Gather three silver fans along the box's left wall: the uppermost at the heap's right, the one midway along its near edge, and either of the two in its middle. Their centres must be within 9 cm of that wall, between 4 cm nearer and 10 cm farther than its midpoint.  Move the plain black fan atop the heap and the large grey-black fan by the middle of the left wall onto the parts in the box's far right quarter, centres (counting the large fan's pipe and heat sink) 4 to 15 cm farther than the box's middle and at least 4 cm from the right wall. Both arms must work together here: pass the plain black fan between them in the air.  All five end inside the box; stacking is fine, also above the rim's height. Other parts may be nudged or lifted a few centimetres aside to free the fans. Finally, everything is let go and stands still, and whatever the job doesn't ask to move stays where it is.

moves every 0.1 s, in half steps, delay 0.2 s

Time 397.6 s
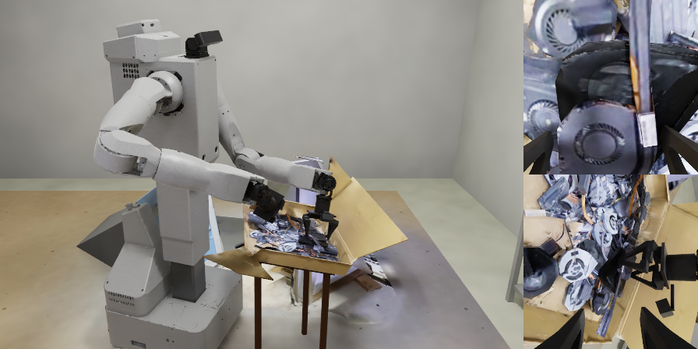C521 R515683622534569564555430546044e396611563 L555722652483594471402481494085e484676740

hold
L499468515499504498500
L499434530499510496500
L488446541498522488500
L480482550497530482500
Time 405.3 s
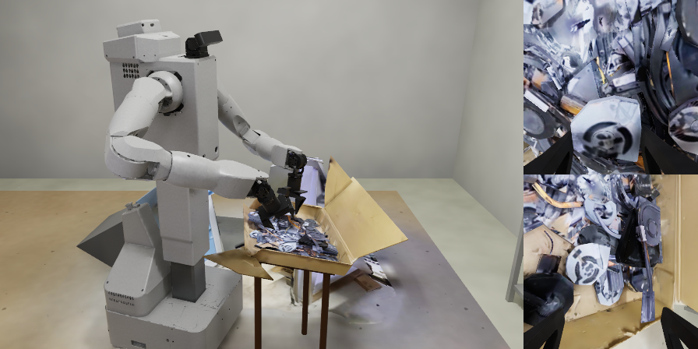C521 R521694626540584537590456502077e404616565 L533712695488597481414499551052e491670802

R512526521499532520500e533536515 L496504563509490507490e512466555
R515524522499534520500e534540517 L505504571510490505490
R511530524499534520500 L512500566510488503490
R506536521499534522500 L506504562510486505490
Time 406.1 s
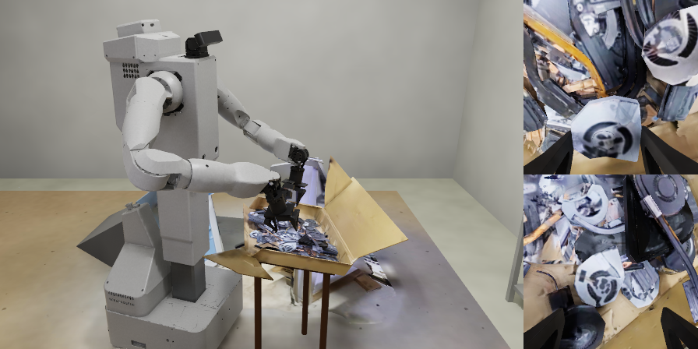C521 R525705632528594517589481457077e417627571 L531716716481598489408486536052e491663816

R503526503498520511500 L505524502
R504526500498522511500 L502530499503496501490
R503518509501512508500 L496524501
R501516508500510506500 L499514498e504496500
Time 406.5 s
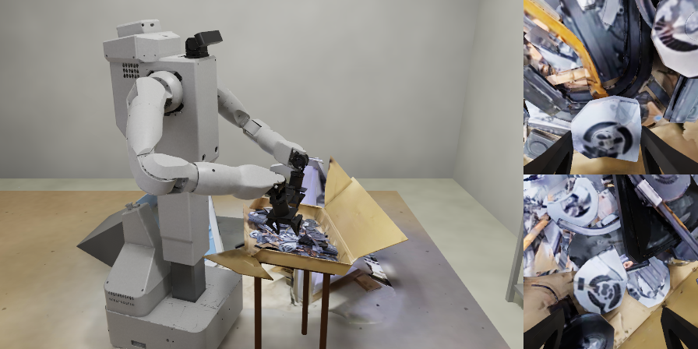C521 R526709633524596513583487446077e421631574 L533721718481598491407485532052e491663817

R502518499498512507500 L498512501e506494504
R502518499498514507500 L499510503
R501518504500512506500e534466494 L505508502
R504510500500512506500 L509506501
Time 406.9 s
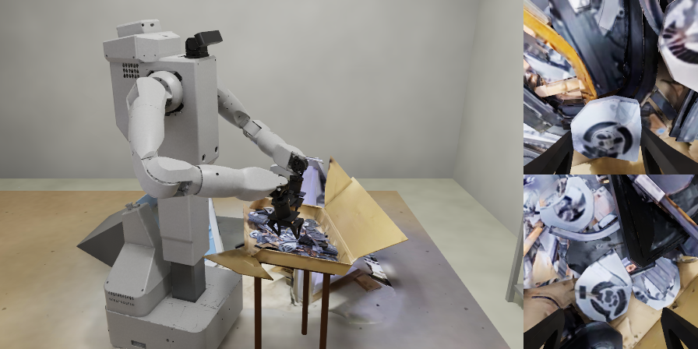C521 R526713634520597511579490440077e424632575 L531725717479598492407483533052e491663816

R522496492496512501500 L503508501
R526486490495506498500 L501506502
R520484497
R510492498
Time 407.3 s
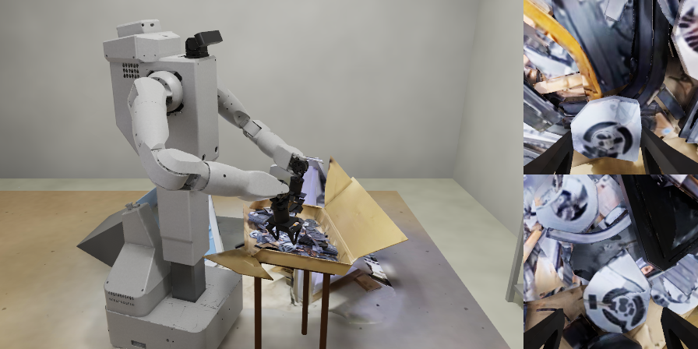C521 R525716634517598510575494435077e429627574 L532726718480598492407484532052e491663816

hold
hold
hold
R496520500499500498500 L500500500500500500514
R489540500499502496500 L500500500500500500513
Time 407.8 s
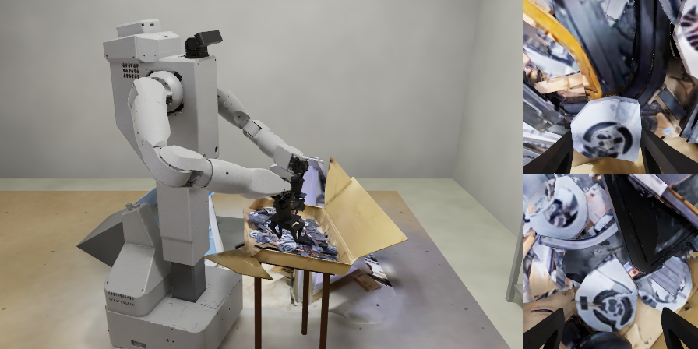C521 R526715634517598509575493435077e431626574 L532726718481598492407484532052e491663816

R487544500 L506470504500500500512
R487540505 L509440507
R500526504 L513432506
R503512503 L514434525494496496500
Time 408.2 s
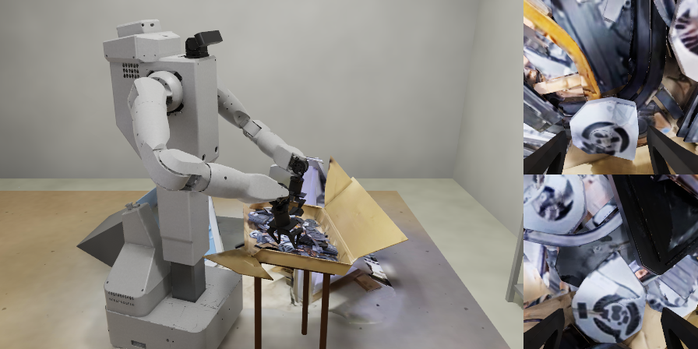C521 R524722634518598508575492434077e430628575 L531723718479597492407482533063e491662818

R505502502 L494440541492494495500
L476448556493494498500e479456576
L467458561493496498500e472454579
L467458561493496498500
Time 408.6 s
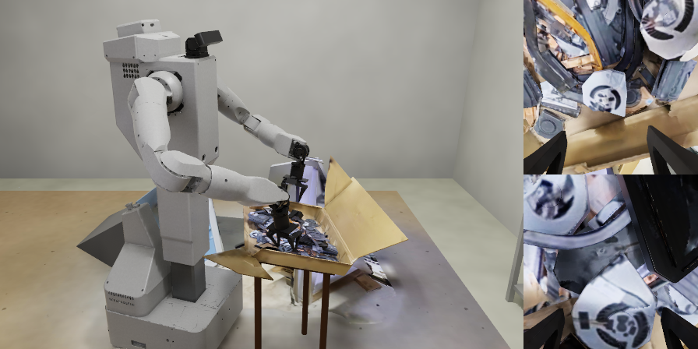C521 R524723634518598508575492434077e430629575 L533708722483597485405488530064e490656826

L467458561493494498500
L476476543496496500500
L471480543496496500500
L470468545491496499500
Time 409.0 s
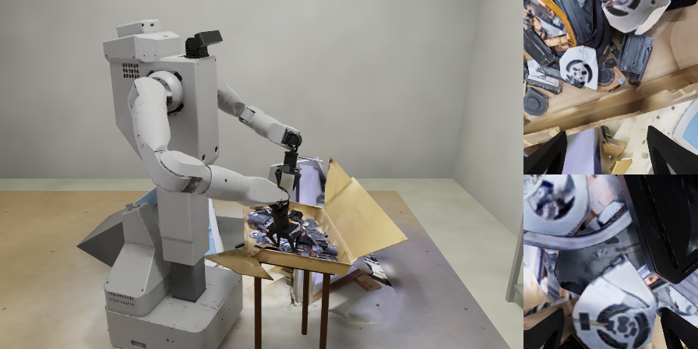C521 R525723634519598508575492434077e430629575 L528700733485596478404491527064e484648839

L454460555490496502500
Re494508502 L473476548
Re494508502 L471476549496496500500e458454552
R494504500 L468464550493494498500e450440559
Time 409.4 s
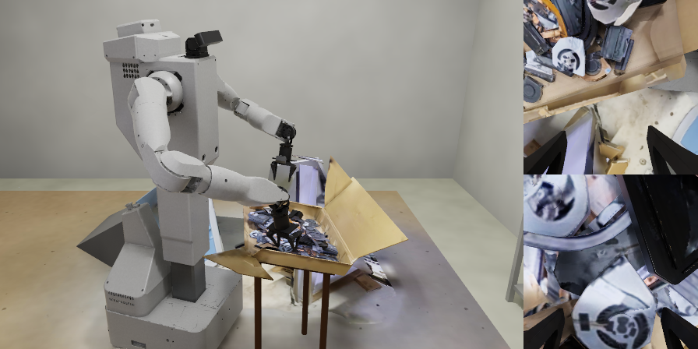C521 R526723634520598508575490434077e430629575 L524693740488595472403495524064e477641849

R493504498 L456460555491494499500e442424567
L459466551492496501500e450426559
L461464555493496498500e448418560
L459464551491496499500e446422556
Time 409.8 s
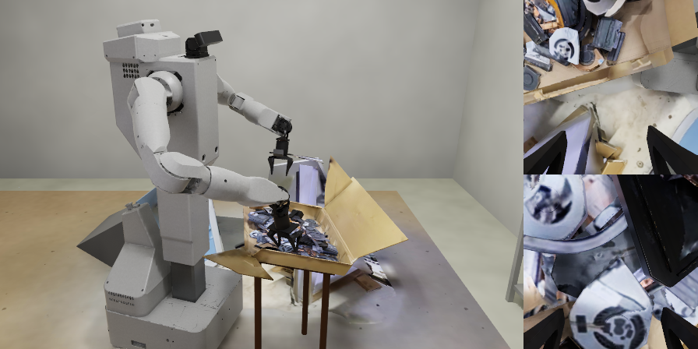C521 R525723634520598508575491434077e430630576 L521689745490594467402497522064e471635856

L461464549491498499500e442430551
L462466546492498501500e440440546
L462468542494498500500e438450540
L463470539494498500500e440460533
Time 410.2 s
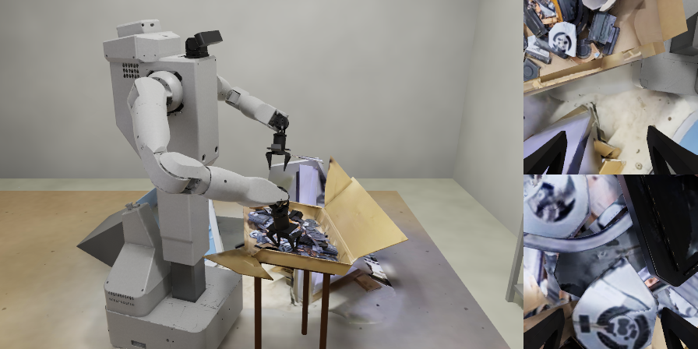C521 R525724634519598508575491434077e429630576 L519685750491593464402498520064e466629861

L466474534494498500500e440470529
L467476532e441480524
L470480528e441492518
L473484525496498501500e443502513
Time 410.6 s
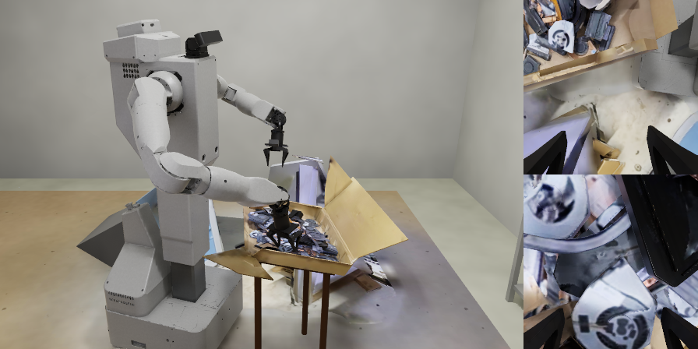C521 R525723634519598509575491434077e429630576 L517682754493592462402500519064e460626864

L477494517e455508506
L481504507
L489504500
L496500500
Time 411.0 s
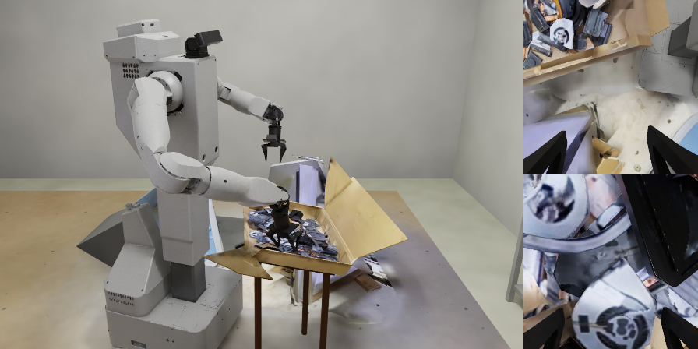C521 R525723634519598509575491434077e429630576 L514679757494591460402501517064e454626865

hold
hold
R500500500499500498460
R500500500500500500460
R500500500500500500460
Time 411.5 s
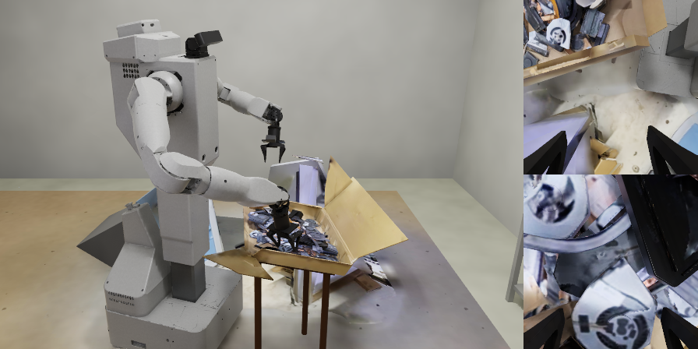C521 R525723635519598509575491434063e429630576 L514679757493591460402500518064e453626865

R502500499500500500460
R502498499500500500460
R500498500500500500460
hold
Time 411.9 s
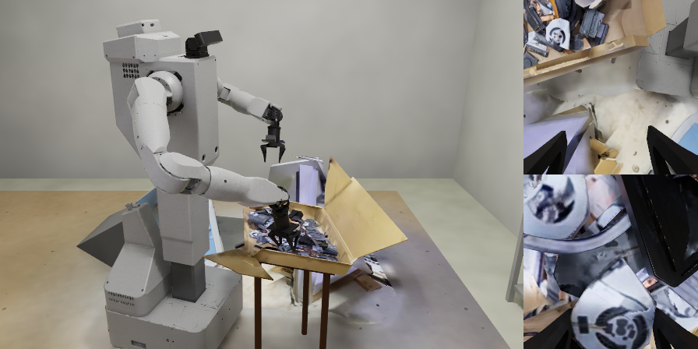C521 R525723635519598509575491434062e429630576 L514679757493591460402500518064e453626865

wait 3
R497460499499490503490
R493420498500480504490
R508410521499476503490
R526422541500474500490
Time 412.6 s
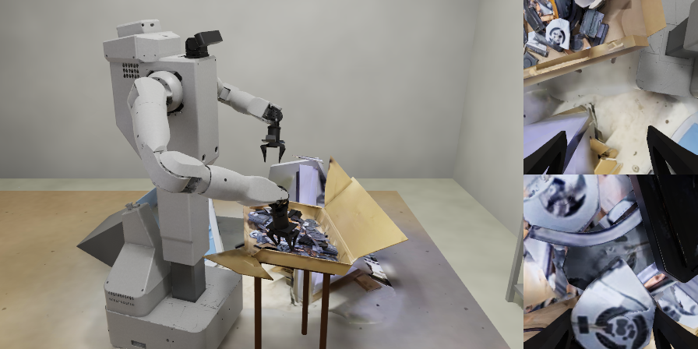C521 R521720636513599510579496439062e431627575 L514679757493591460402500518064e453626865

R522460571501474502490e549498518
R515482586501474504490e551518528
R507502587502476506490
R501506583503478507490
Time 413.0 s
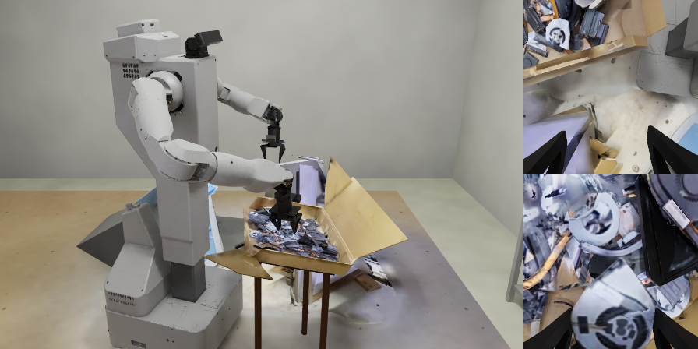C521 R526708644512599511588495453062e438621575 L514679757493591460402500518064e453626865

R508502580501478504490
R522492575501478502490e552518536
R522490577501478502490e551522541
R517496581501480504490
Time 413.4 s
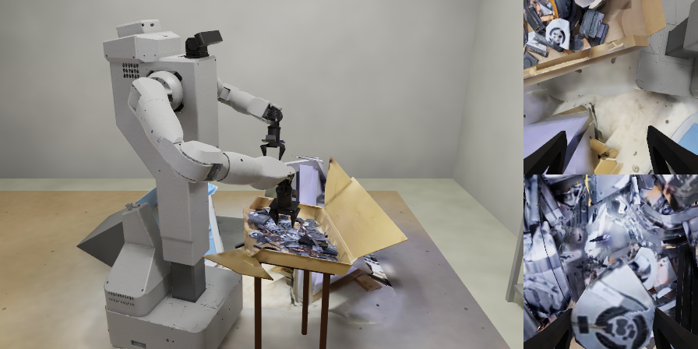C521 R525709659503599513594501467062e448624581 L514679757493591460402500518064e453626865

R503506582503478507490
R507502581502476506490
R518492577501478502490e548520548
R522488577501478502490e545526552
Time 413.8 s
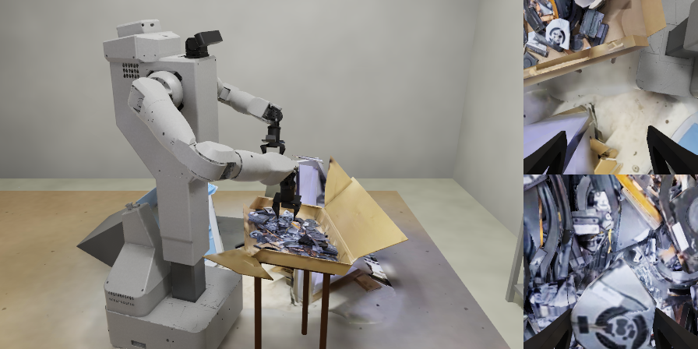C521 R526711674496599514598506480062e458627589 L514679757493591460402500518064e453626865

R513498581503478503490
R498510582503478507490
R505504581502478506490
R513496581501478504490e540524562
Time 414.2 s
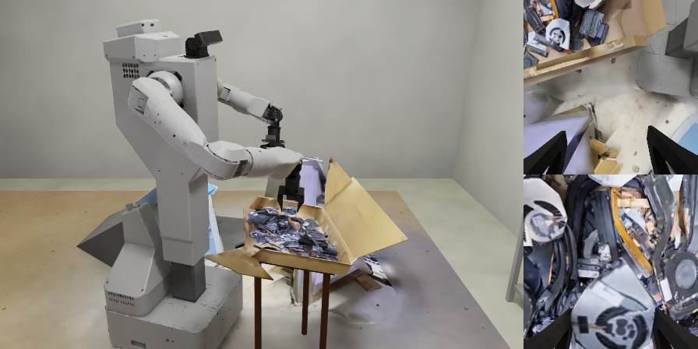C521 R528710688492599514599509494062e467629599 L514679757493591460402500518064e453626865

R519490578501476502490e537528565
R514498582503478503490
R498510582501478508490
R503508582501476508490
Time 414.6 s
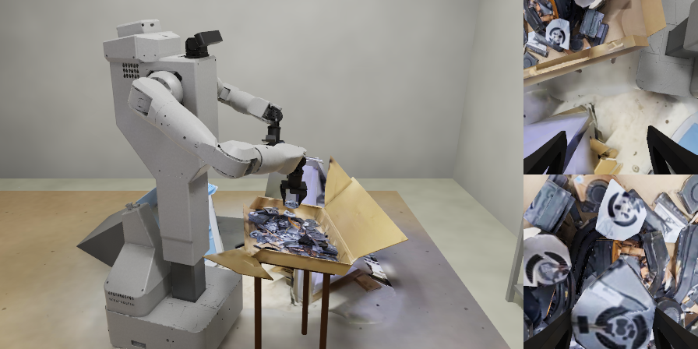C521 R532708702488599512599511509062e475632611 L514679757493591460402500518064e453626865

R507516576502474506490e525532574
R512524566501474504490e514544572
R502524544503486503490
R488538519500490506490
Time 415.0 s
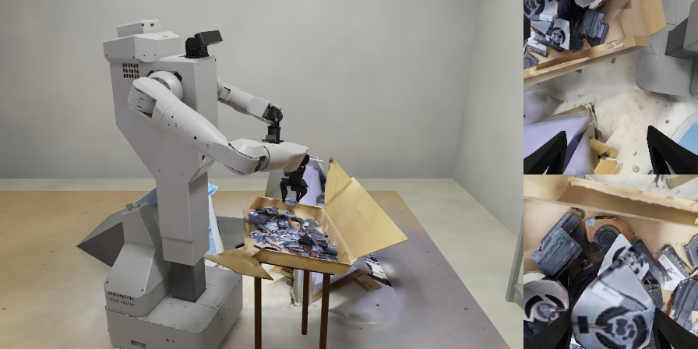C521 R535710716483598510596514525062e481635622 L514679757493591460402500518064e453626865

R495540504501490504490
R501538502501490504490e485538523
R498530505501492502490e482542521
R489524511501494504490
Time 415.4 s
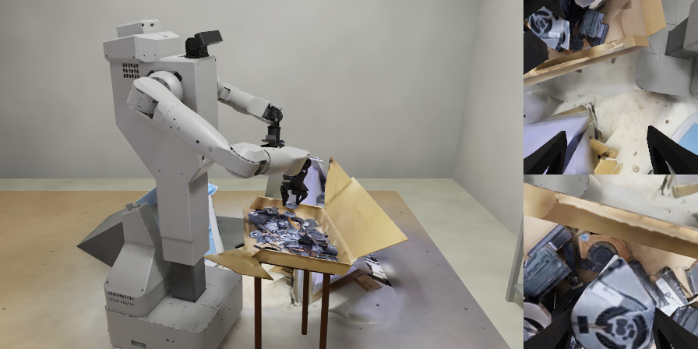C521 R534717716479597508593517531062e480640628 L514679757493591460402500518064e453626865

R490520508
R498514507
R501514504e487524511
R500514504e485526512
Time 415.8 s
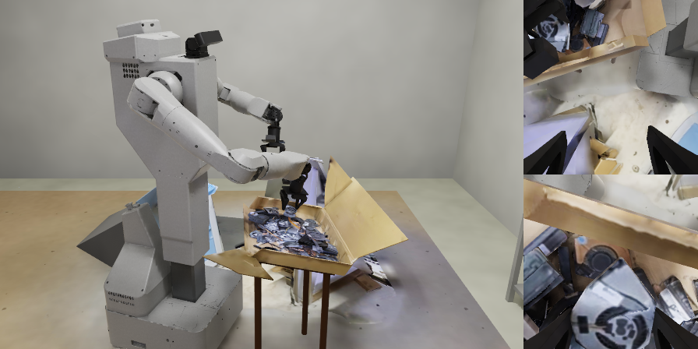C521 R532722717477597508592519533062e478645631 L514679757493591460402500518064e453626865

R492522507
R491522505
R496510506
R498502505
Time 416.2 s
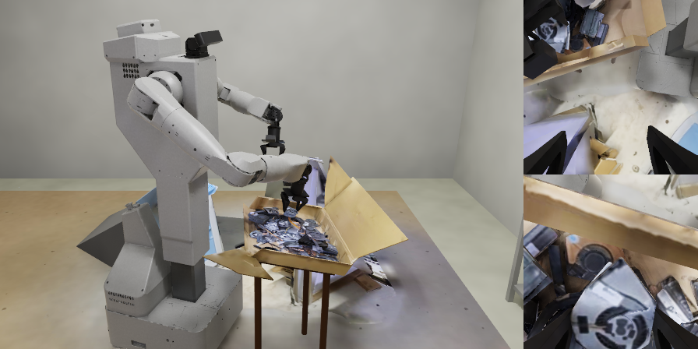C521 R533725717477597508593519533062e477648632 L514679757493591460402500518064e453626865

R500500504
R500500504
R500500504
R500500504
hold
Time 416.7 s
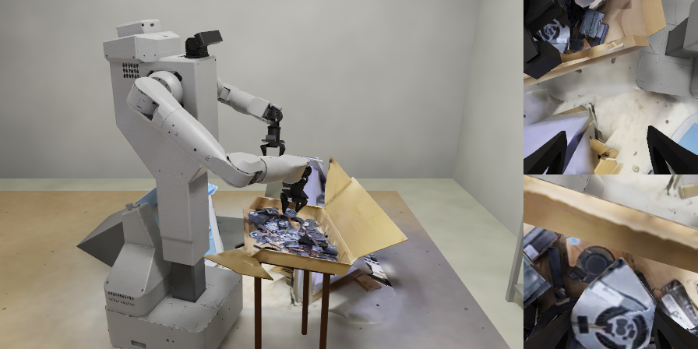C521 R532725717477597508592519533062e476648632 L514679757493591460402500518064e453626865

hold
hold
hold
R500500500500498500517
R500500500500498500517
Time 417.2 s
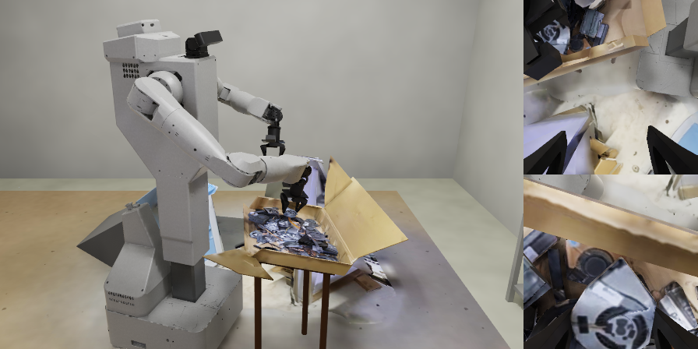C521 R532725718477597508592519534062e477648633 L514679757493591460402500518064e453626865

R500500500500500500516
hold
hold
hold
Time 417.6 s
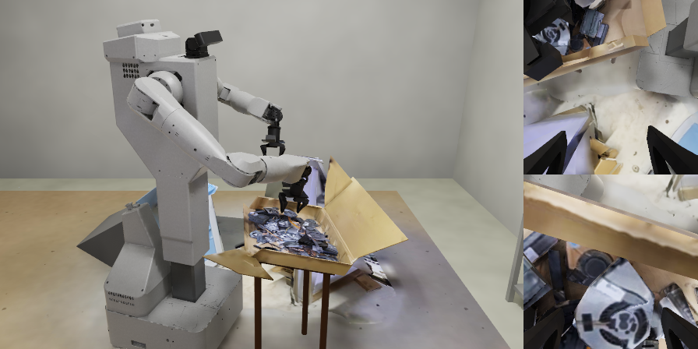C521 R532725718477597508592519534077e477648632 L514679757493591460402500518064e453626865

hold
R509464495
R519426493
R526402490
R537394484
R506428464498490494500
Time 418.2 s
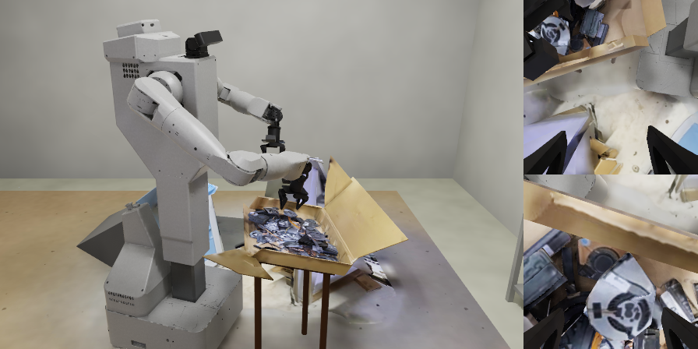C521 R534715718476597508592519535077e478644630 L514679757493591460402500518064e453626865

R478460446498478494500
R460486432496474495500
R456500429495476493500
R460500432497476493500
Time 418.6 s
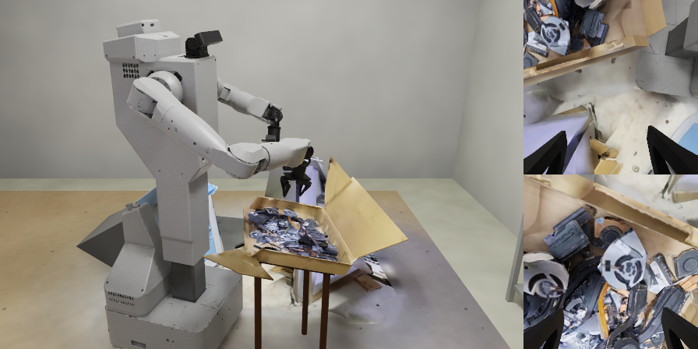C521 R532704711479598506588516545077e479637621 L514679757493591460402500518064e453626865

R462494437497476493500
R464494439497476493500
R462496439497474493500
R462496437497474493500
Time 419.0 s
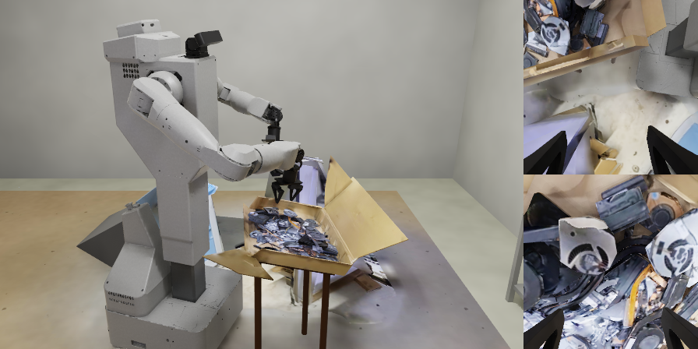C521 R523704699483599500579513560077e472634609 L514679757493591460402500518064e453626865

R461496436497476493500
R462496437499476492500e445500444
R462496437497476493500e439506446
R454500438498476494500
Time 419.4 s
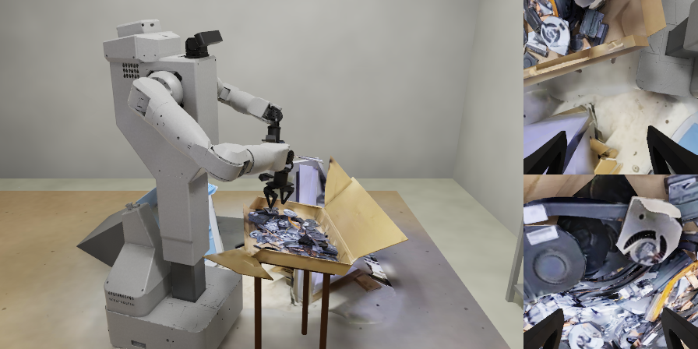C521 R516704687490599496567510574077e465631599 L514679757493591460402500518064e453626865

R448504440498476494500
R454500438497476493500
R459498436497476493500e427506453
R462494437497476493500e420512457
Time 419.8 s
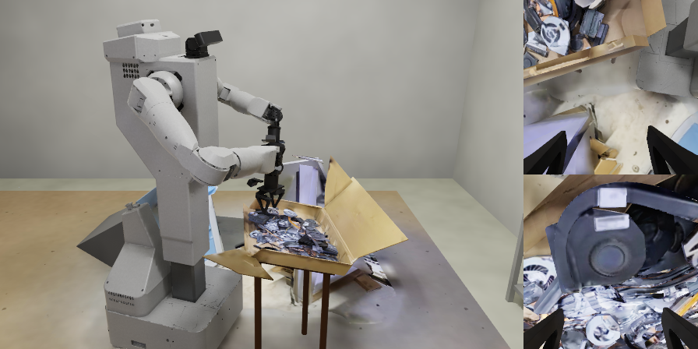C521 R506705676495600493553508584077e453631589 L514679757493591460402500518064e453626865

R452502441498478494500
R442512441497476497500
R452506441498474494500e415502461
R475500460499486496500e435516479
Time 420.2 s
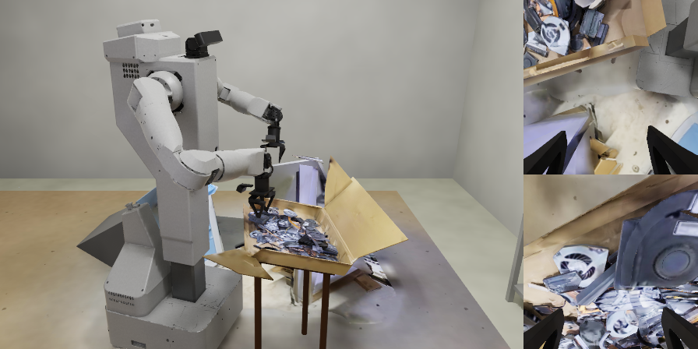C521 R499704665502600491538507592077e440631581 L514679757493591460402500518064e453626865

R475524473499488498500
R474542486497482499500
R479538484497484499500
R491530488499490498500e463532505
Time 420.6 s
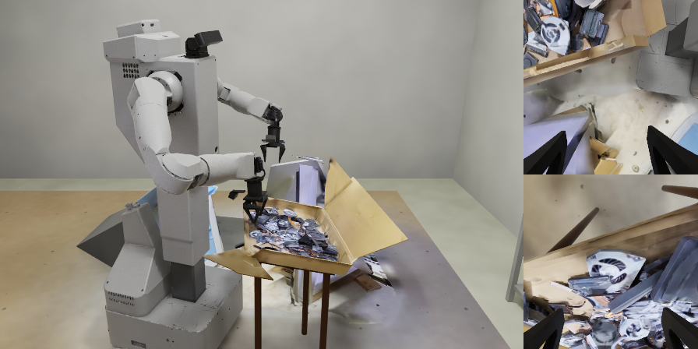C521 R495707659507599491526507596077e430632577 L514679757493591460402500518064e453626865

R498526494499494498500e467538510
R494530500500494500500e473536512
R485532501
R494522500501496502500
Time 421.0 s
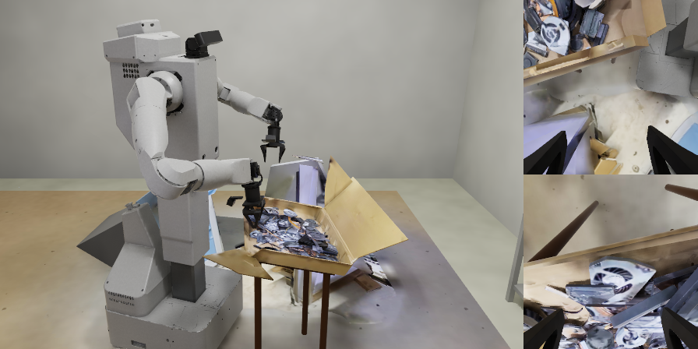C521 R495712657510599490520507598077e426636577 L514679757493591460402500518064e453626865

R503514501
R503514501499496498500e490518508
R503512501e488520509
R495512504
